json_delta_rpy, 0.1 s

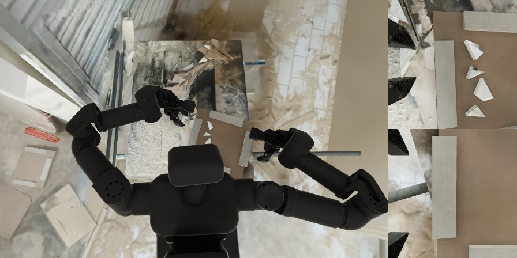R 237 -331 37, 5 16 -98, 95 -30 0, 108. L 382 47 62, -12 -32 -94, -94 34 1, 46. Camera -17 -7 1164, 30 0 -95, -2 -100 -1

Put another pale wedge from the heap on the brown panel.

{"left": {"position": {"x": -5.6, "y": -12.2, "z": 0.1}, "grip": 0.00}}
